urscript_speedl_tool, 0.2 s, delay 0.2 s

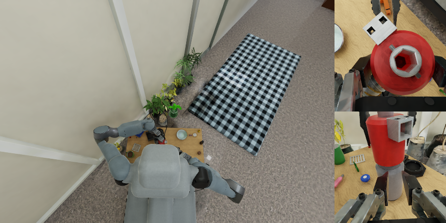R 33 1340 252, -75 34 56, 60 -1 80, 22. L -23 1311 280, 38 87 -33, -67 1 -74, 70. Camera 1557, 2 91 42, 100 -2 0

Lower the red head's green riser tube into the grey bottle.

speedl(in_tool([0.000, 0.000, 0.000, 0.00, 0.00, 0.00]), a=5) # right
rq_move(198) # right
speedl(in_tool([0.011, -0.001, -0.016, 0.00, 0.00, 0.00]), a=5) # left
rq_move(181) # left
